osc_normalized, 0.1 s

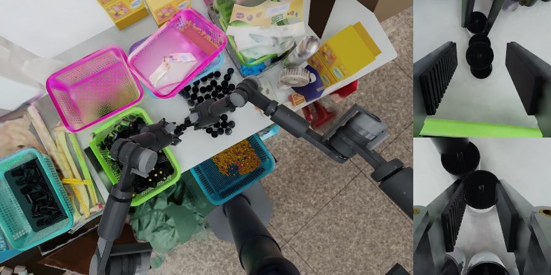R 642 2 33, 14 52 -84, 97 -25 0, 25. L 628 56 113, 6 -36 -93, -99 -17 0, 42. Camera 513 -21 975, 4 -1 -100, -47 -88 0

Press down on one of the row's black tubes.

[0.000, 0.000, 0.000, 0.000, 0.000, 0.000, 0.43, 0.002, 0.002, 0.038, 0.000, 0.000, 0.000, -0.18]
